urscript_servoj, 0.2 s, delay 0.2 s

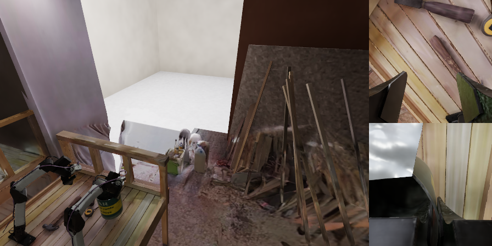R joints -3 98 105 -66 1 -4, 388 -305 228, 52 -5 -85, 0 -100 5, 6. L joints -31 109 133 -84 -11 14, 359 108 299, 53 -10 -84, -60 -75 -28, 74. Camera -380 -1108 1363, 84 30 -45, 34 -94 0
servoj([-0.0548, 1.7125, 1.8394, -1.1520, 0.0151, -0.0688]) # right
rq_move(237) # right
servoj([-0.5495, 1.8973, 2.3271, -1.4629, -0.1939, 0.2507]) # left
rq_move(38) # left

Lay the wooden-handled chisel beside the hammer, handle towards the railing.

servoj([-0.1854, 1.8331, 2.0027, -1.0766, -0.1083, -0.1807]) # right
rq_move(255) # right
servoj([-0.5449, 1.9659, 2.2975, -1.5217, -0.1727, 0.4499]) # left
rq_move(34) # left
